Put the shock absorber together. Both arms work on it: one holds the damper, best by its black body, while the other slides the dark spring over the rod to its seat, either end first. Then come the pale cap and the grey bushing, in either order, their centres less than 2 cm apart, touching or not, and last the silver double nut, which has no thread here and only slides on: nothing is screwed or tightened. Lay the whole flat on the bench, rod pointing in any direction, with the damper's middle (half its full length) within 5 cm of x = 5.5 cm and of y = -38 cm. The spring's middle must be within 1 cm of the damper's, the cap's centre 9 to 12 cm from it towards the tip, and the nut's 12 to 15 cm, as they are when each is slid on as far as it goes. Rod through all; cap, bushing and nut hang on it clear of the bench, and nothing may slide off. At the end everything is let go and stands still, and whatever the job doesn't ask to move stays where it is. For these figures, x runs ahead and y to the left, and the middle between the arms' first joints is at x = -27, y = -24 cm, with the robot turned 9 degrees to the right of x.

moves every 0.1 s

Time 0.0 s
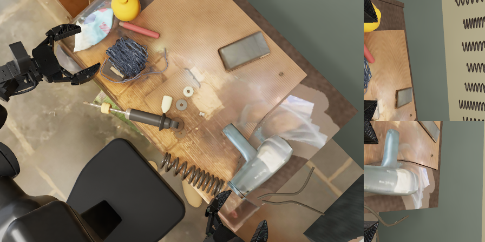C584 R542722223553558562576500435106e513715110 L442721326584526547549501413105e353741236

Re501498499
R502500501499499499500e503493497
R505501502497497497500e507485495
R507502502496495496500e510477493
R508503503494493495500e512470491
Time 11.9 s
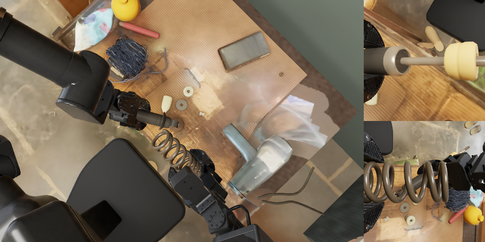C584 R499714249464576555577491563059e535649135 L470754280527596493524500597037e397638305

R510431507524513516490e492541445
R514429502524513516490e487544448
R518430495524513515490e482545453
R521433489523513514490e478546457
R523438484522513513490e475545463
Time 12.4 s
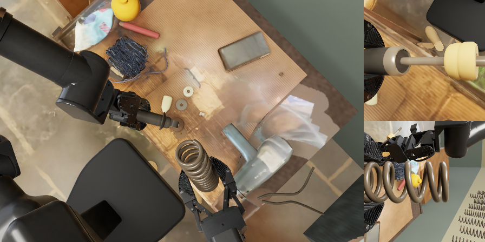C584 R508681247466537586592493539059e527671110 L470754280527596493524500597037e397638305

R523444480521512511490e473543469
R521449478519511509490e473540475
R519456477517509508490e474535481
R517462478515508507490e476530485
R514470480513507506490e479524489
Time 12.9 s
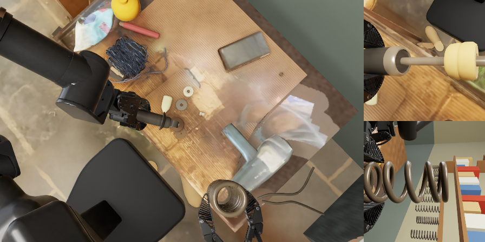C584 R518660236479507598598499521059e515689099 L470754280527596493524500597037e397638305

R510477485510505503490e485518493
R506486491506503502490e491510496
R501492496e497503499
R499495499
R499497500
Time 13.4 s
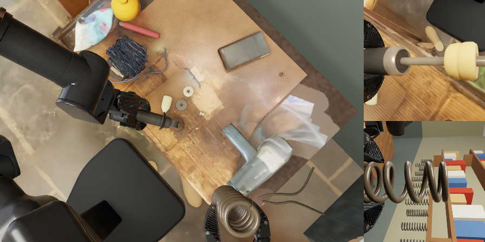C584 R521656232483500599599500517059e511693097 L470754280527596493524500597037e397638305

R499497500
R499497500
R499497500
R499497500
R499498500
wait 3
L499500499e500500500
L498501495498499501490e501500500
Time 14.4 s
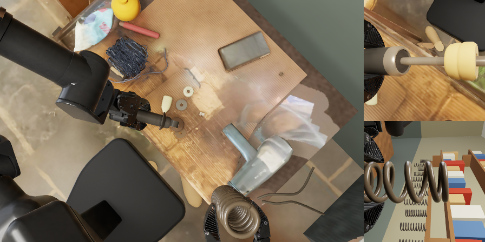C584 R521656232483499598598500517059e511693097 L470754280526596493523501597037e397638305

L495502490496497503490e502500500
L492503485494496504490e504500500
L490504481493495505490e505500500
L488504476491494506490e506500500
L486504472489493508490e508501500
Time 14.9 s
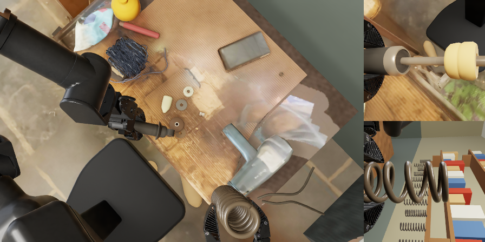C584 R521656232483499598598500517059e511693097 L466755270520596482514515598037e399638305

L486502468487492509490e509501500
L486500465486491509490e509501499
L486498462485490510490e510501499
L488495459484489511490e511502499
L490492457483488512490e512503499
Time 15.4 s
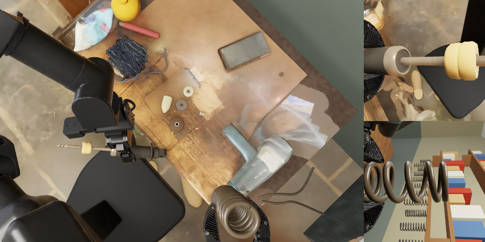C584 R521656232483499598598500517059e511693097 L460754251509591459491542590037e404639304

L493489456482487512490e512503499
L496486455481486512490e512503499
L501483456481485513490e513503499
L505481458481484513490e514504499
L510479460481483513490e513504498
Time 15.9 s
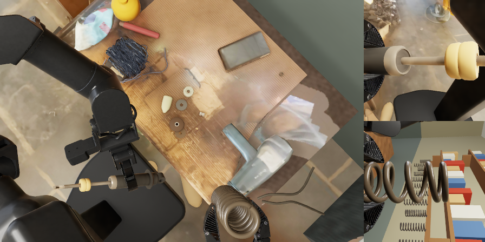C584 R521656232483499598598500517059e511693097 L462745229507574433457563565037e410640304

L514477463481482513490e513504498
L519477467481481513490e514504498
L523477470482481514490e514505498
L528473470480479514461e514506498
L530477476481480513460e514506498
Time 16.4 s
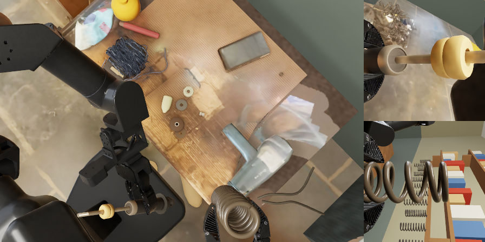C584 R521656232483499598598500517059e511693097 L476733214520553417426563522037e417643303

L533483484483480513464e515507497
L535486490484480514463e514507497
L537489494485480513463e513506497
L537492498486480513490e513506497
L536496502487480513490e512506497
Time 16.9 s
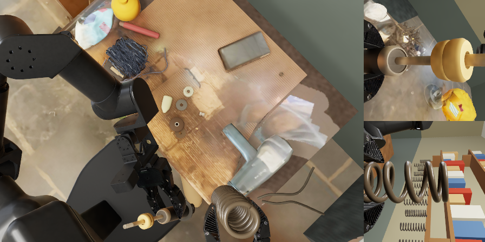C584 R521656232483499598598500517059e511693097 L496727212542538417413544477037e424646301

L535499506488480512490e511506497
L533503509490481511490e511506497
L530505510491483511490e511506497
L528507512491483510490e510506497
L526508513492484509490e510506497
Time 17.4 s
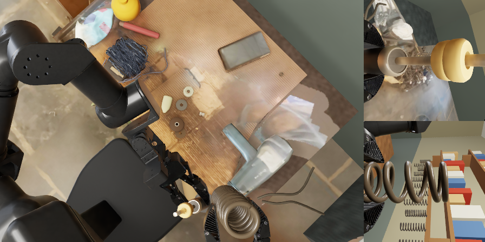C584 R521656232483499598598500517059e511693097 L513730218561536429421520442037e429648300

L522510513492486509490e509506497
L519510512493487508490e508505497
L516509512494488507490e507504497
L513508510495490506490e506503498
L511507509496491505490e505503498
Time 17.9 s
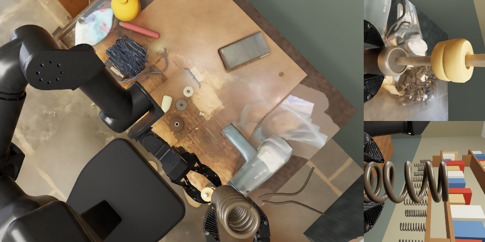C584 R521656232483499598598500517059e511693097 L522737225570539441434504425037e432651298

L508506506497493503490e504503499
L505503504498496502490e503502499
L503501501498498501490e502501499
L502498500e501500500
L500497498
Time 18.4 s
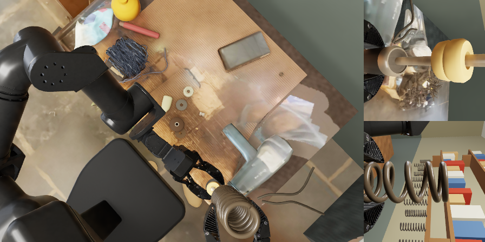C584 R521656232483499598598500517059e511693097 L523739227572541444439500421037e434652298

L501496498
L501496498
L501496498
L501496498
L501496498
L500497499
L500498499
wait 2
R502506501e499501499
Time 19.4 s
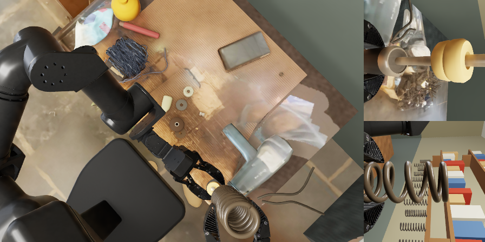C584 R521656232482499598598500518059e510694097 L524738227573540444439500421037e434652298

R505523503e492507497
R506542504e483513493
R501553502e477515491
R494549500e476513491
R492534499e483509494
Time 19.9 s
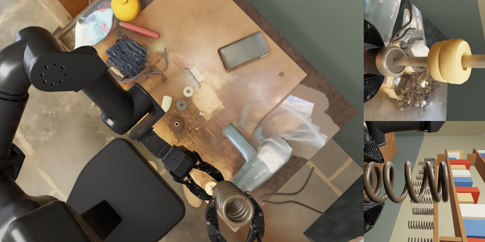C584 R522674233483499599599499517059e503699094 L524738227572540444439500421037e434652298

R493516500e493504498
R495505501
R496502501
R496502500
R496502500
R496502501
R496502501
R496502501
R496502501
R496502501
R497502501
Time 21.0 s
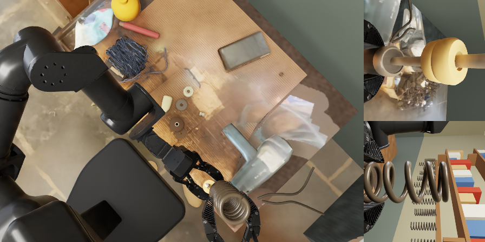C584 R521677233483499599599500517059e501700093 L523738227572540444439500421037e434652298

R498501500
hold
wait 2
R500494499
R500488499
R501484499
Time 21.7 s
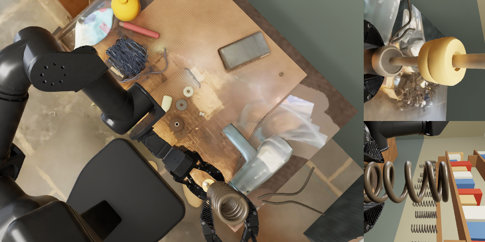C584 R520675233482499598598501518059e502699094 L524738227573540444439500421037e433652298

R504484499 Le491509510
R506484499 Le489511512
R506485499
R505488499
R505489500 L498502499
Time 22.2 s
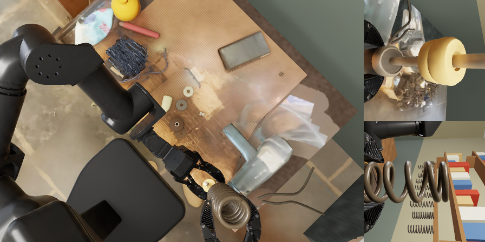C584 R520669233481499598598501519059e504697094 L524738227573540444439500421037e431654301

R505489500 L498502499e494507506
R505489499 Le493508507
R505490499
R505491500
R505491500
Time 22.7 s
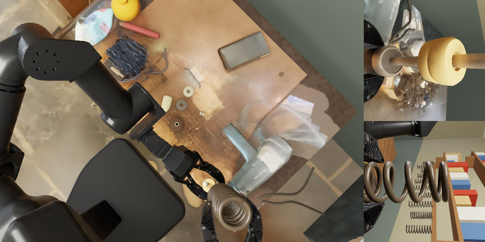C584 R519666233481499598598501519059e506696095 L524738227573540444439500421037e429656303

R505492499
R505492499
R505492500 Le495506505
R505492500 Le495506505
R505493499
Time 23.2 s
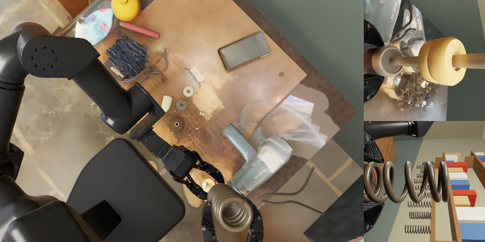C584 R519663233481499598598501519059e507695095 L524738227573540444439500421037e428658304

R505493499
R505492499
R505492500
R505492500
R505493499
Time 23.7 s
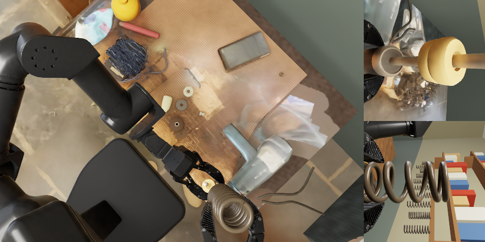C584 R519661233481500598598501519059e508694095 L524738227573540444439500421037e428657303

R505493499
R505494499 L500500500504500505490e499490498
R505495500 L500501501508500510490e501476491
R505496500 L501495499510501511490
R505497499 L501496499511501511490
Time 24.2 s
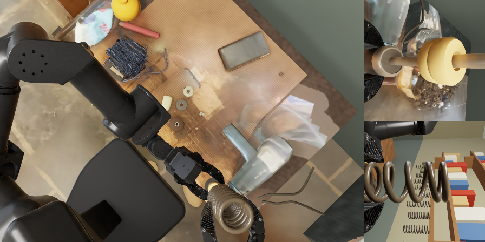C584 R519661233481500598598501519059e508694095 L523739227566556449439499421037e429650300

R505497499 L501495499506501506490
R505497499 L502496500e499497499
R505497499 L502500502e498503503
R505497499 L502500502
R505497500 L502499502
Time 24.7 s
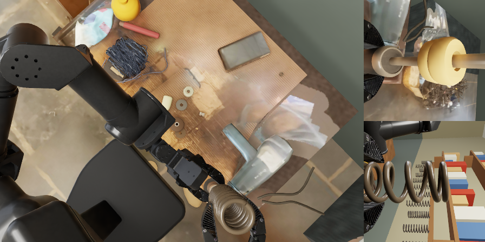C584 R520660232482499598598500518059e508694095 L523738227563560450438500421037e430646298

R503498500 L501500502
R501498500
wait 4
R502511500e496507500
R503536500499501500490e486524499
R498555501e477537500
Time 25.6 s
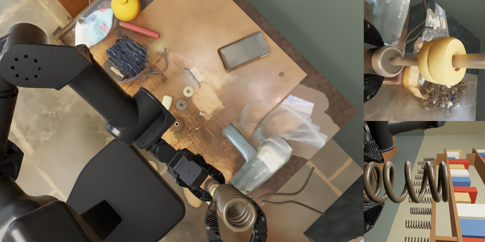C584 R522669232484500599599498516059e505698095 L523738227563559451439500421037e430646298

R491545503500498502490e479533502
R491520502501497502490e490516502
R496503501
hold
hold
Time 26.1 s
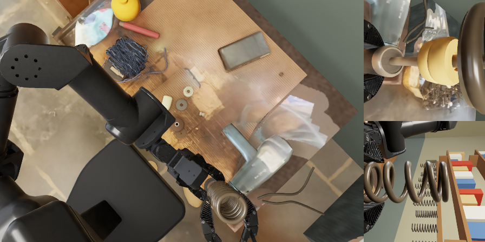C584 R520677233482499598598500518059e501706096 L523738227563560451439500421037e430646298

hold
R499503500
R499506499
R499507498
R499508499
R499511499
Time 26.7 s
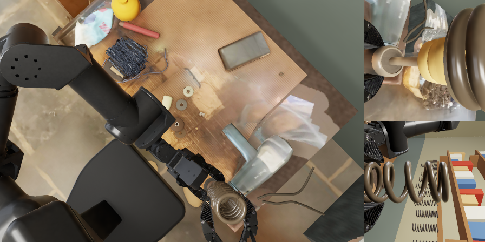C584 R520679232482499598598499518059e499707096 L523738227563560451439500421037e430646298

R499515500
R499517500
R499517500
R499516499
R499516499
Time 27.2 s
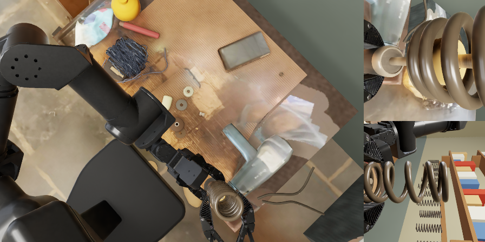C584 R520687232482499598598499518059e495709095 L523738227563560451439500421037e430646298

R499514500
R499513500
R499512500
R499511500
R499510500
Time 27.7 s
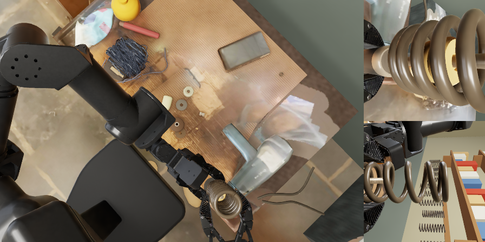C584 R520692232482499598598499518059e493711095 L523738227563560451439500421037e430646298

R498509499
R498509499
R499508500
R499507500
R499506500
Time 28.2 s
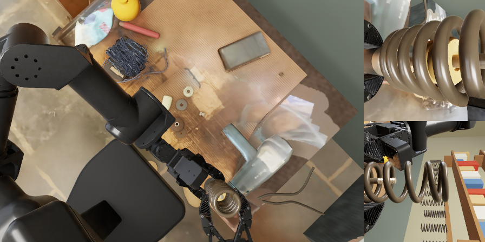C584 R520695232482499598598499518059e492712095 L523738227563560451439500421037e430646298

R498506500
R498506500e499496497
R498505499e499496497
R499506500
R499506500
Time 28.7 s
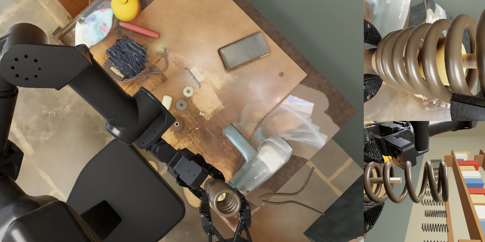C584 R521697232483499598598500517059e491711094 L523738227563560451439500421037e430646298

R498506500
R498506500
R498506500
R498505500
R498505500
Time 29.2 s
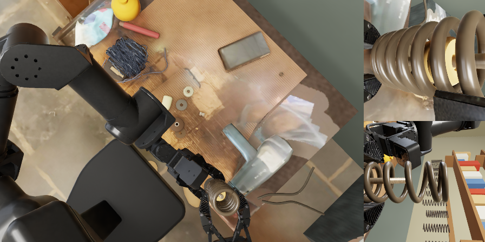C584 R520700232482499598598499518059e491711094 L523738227563560451439500421037e430646298

R498503499
R498502499
hold
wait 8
R501502501
R502505501
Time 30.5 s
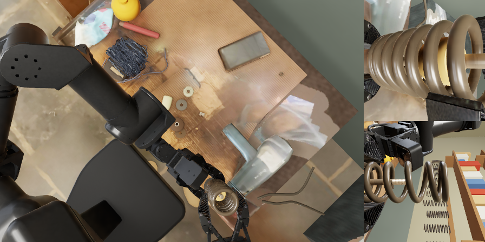C584 R520701232482499598598500518059e490712094 L523738227563560451439500421037e430646298

R502506501
R501506500
R500506500 Le497507506
R501506500 Le496509507
R501510500 L501503498
